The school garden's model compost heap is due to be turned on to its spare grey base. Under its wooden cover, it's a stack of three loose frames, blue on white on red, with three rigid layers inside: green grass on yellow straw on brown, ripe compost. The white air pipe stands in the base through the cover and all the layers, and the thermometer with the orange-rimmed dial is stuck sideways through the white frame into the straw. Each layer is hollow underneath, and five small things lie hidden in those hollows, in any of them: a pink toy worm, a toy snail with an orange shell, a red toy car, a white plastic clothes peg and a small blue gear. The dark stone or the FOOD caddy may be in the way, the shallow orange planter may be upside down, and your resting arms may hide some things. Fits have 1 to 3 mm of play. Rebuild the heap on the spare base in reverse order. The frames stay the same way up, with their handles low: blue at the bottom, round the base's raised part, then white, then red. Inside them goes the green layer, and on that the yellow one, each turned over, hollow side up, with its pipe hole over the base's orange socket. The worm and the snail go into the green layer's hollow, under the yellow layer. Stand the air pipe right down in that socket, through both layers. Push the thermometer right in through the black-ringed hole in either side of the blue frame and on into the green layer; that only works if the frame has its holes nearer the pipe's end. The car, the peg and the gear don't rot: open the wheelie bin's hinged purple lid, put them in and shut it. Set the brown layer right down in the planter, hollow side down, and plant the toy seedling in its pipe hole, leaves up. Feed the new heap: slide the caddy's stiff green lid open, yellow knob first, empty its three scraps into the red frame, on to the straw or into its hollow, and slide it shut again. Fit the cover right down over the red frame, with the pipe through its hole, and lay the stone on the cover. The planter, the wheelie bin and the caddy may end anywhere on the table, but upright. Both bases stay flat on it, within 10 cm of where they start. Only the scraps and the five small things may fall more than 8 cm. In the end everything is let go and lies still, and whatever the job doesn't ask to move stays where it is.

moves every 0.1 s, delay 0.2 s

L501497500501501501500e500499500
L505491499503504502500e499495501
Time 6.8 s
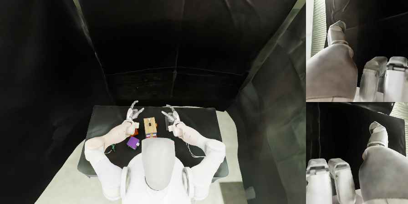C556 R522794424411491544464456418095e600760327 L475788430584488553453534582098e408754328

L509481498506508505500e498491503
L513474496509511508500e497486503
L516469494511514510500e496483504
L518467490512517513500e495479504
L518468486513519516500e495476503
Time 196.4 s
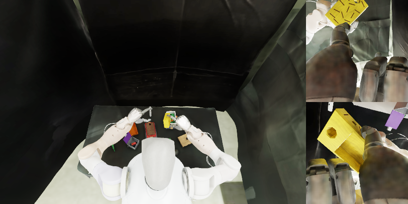C556 R539791397431549553519583448066e616762303 L495773404586536537509419558081e401760317

R504500501
hold
hold
hold
R499500501501500499490e500499501
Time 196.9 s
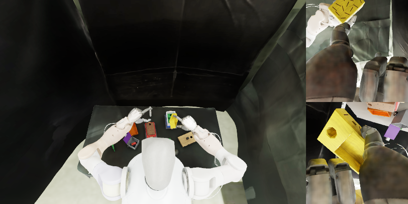C556 R545792398434552554522583448066e620755302 L495773404586536537509419558081e401760317

R497502503504498495490e498498506
R495504506507494491490e496497512
R494506509510491486490e494494519
R495508512512490482490e493490522
R499508516514489479490e492486525
R505507519515488476490e491481525
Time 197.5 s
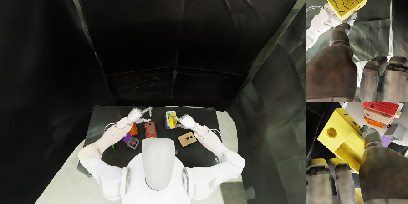C556 R543796402439558554545581463066e618752308 L495773404586536537509419558081e401760317

R511505521514489474490e491478524
R518501522514490473490e492476521
R523498523513491475490e492476517
R524496521511493478490e493478514
R521494517508495483490e495482510
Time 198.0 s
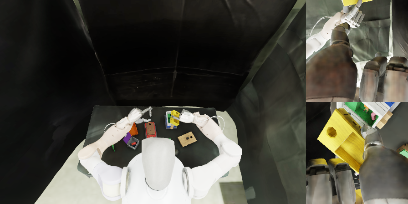C556 R552799413460570559584554493066e614743319 L495773404586536537509419558081e401760317

R514496510504497490490e497489505
R505498504502499496490e499495502
hold
hold
hold
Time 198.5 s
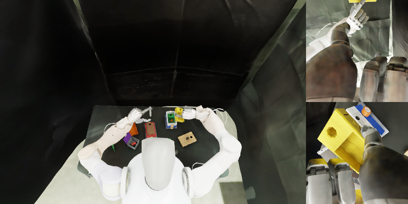C556 R559797417469572562592539501066e612736324 L495773404586536537509419558081e401760317

hold
R494505501498499498490e495498506
R479519503494497493490e482495520
R464530505491495487490e465489533
R461531507491495481490e453483538
R470523510494495478490e449479534
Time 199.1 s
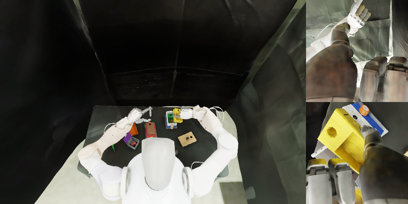C556 R551805419475580554596529501066e605734330 L495773404586536537509419558081e401760317

R481512512498496479490e454479525
R489503511500498486490e469486514
R495500505500499495490e488495505
hold
hold
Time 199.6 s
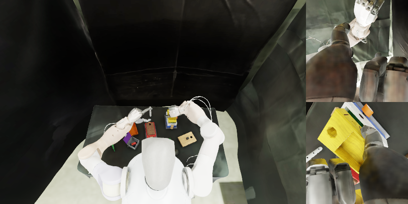C556 R543811424496587548600502505066e587727343 L495773404586536537509419558081e401760317

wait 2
R501502499
R501503499501500499490
R501504499
R500503500e491492503
R501504500e489492503
R499502501
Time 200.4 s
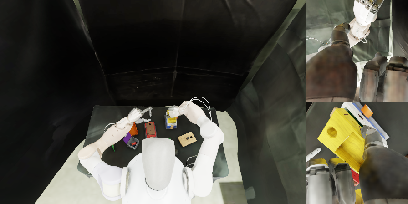C556 R544813423497587549600501504066e586726343 L495773404586536537509419558081e401760317

R500503500
R499503500
R500504500
R500504500
R500504500e493498502
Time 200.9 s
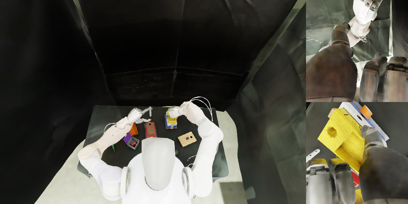C556 R543815423497587549600501505066e584725344 L495773404586536537509419558081e401760317

R500503500e493497502
R500502501
R500503501
R499505500
R499504500
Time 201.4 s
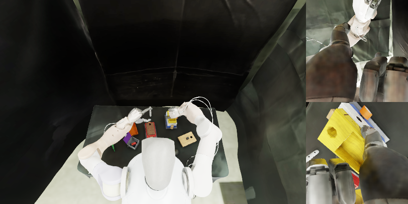C556 R543816423497587549600500505066e582725345 L495773404586536537509419558081e401760317

R500503500
hold
hold
hold
hold
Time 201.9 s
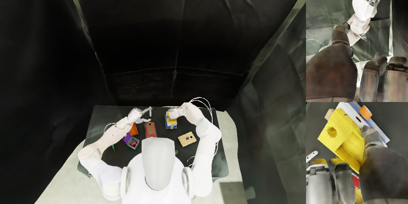C556 R543818423497587549600501505066e581726345 L495773404586536537509419558081e401760317

R500500500500500500514
R500500500500500500507
R500500501500500500515
R501499502500500500509
R501499503500500500513
R500499504500500500509
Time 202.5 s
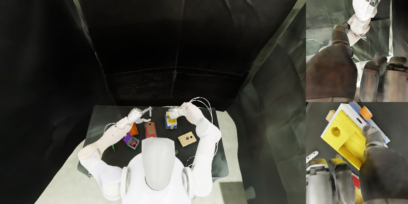C556 R544817424497587549600500505074e581726345 L495773404586536537509419558081e401760317

R499498502
R500495501
R500491500
R500489500
R501485501
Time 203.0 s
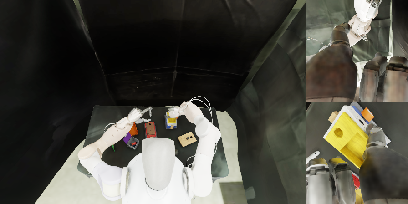C556 R543815425497587549600501505083e581725345 L495773404586536537509419558081e401760317

R501482501
R500477501
R500474501
R501484501
R501496500
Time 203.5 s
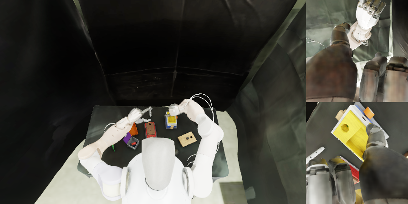C556 R543805425497587549600501505083e583720344 L495773404586536537509419558081e401760317

hold
hold
hold
R495499502500502502500e500501500
R480497504499507509500e498505502
R462494507497513517500e497511503
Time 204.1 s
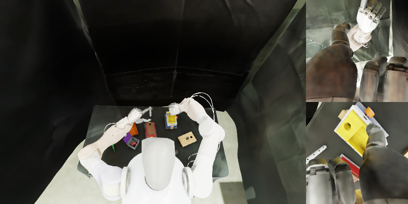C556 R542803425497587549600502504083e583720344 L495773404586536537509419558081e401760317

R449490510494518523500e495516504
R443486512491523529500e494520504
R443484514487528532500e494523504
R449484515483531533500e494525503
R458488515478532532500e493526502
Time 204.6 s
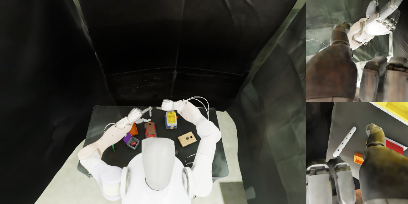C556 R515797432473585545582545463083e581728345 L495773404586536537509419558081e401760317

R468494512473531531500e493527501
R475501508469530529500e494527499
R481507502468526525500e494526498
R484512497468521522500e495524497
R487514493470517519500e495521497
